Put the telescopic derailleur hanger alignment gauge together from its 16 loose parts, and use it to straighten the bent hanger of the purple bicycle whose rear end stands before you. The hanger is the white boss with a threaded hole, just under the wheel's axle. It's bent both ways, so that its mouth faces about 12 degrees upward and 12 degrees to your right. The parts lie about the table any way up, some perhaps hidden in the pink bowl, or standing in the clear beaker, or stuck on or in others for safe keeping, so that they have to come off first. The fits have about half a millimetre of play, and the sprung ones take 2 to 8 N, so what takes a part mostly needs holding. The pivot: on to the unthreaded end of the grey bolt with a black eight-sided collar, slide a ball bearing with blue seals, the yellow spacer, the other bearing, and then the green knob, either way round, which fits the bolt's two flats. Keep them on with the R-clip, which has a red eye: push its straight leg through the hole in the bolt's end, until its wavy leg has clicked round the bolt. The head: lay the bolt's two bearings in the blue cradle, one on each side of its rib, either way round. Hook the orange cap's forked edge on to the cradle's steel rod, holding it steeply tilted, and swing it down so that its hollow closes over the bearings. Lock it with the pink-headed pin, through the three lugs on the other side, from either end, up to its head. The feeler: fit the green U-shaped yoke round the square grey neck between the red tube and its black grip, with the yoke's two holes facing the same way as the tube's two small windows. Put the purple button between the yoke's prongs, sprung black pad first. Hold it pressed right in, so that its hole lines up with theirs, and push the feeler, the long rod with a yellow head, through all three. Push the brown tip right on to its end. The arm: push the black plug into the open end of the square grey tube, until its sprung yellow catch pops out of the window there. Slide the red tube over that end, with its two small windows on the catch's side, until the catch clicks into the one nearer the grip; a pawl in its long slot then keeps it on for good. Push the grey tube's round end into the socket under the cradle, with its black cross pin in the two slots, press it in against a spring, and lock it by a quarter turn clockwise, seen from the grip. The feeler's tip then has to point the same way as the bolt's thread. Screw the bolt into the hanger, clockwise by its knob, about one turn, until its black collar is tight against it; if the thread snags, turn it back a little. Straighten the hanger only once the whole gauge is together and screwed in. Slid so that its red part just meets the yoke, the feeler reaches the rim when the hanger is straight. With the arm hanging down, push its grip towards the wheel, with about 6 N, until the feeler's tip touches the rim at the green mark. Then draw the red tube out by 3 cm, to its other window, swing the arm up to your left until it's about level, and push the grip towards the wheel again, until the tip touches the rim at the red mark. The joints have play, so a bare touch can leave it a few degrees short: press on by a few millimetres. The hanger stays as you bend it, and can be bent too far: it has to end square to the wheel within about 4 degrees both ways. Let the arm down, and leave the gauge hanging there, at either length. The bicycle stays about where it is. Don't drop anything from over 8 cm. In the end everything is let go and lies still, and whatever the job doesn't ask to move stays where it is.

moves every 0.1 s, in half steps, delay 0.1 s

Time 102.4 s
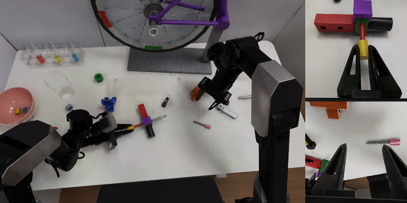C565 R551661323478596482579506439048 L482667302587539531534500406015

R622512536513478481500
R604510531513482485500
R563508519509490490500
R532504508
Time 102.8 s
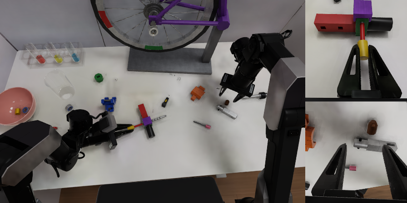C565 R573663330492599489589502454048 L482667302587539531534500406015

R510502501
R504502500
hold
hold
R500510498500496498485
